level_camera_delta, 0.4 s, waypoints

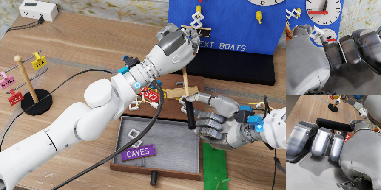R 107 630 457, -88 -4 48, 8 -99 7, 13, tips -39 -149 230, -39 -171 232, -15 -140 134, 6 -140 130, 26 -146 123. L 102 605 659, 12 18 98, 74 -67 4, 24, tips -40 154 224, -41 189 225, -16 156 126, 5 157 121, 24 162 112. Camera 883, 0 80 60, 100 0 0

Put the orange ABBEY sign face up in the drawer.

R500500500500500500487t500500500i500500500r500500500 L498496527500500499487t500499500i500500500
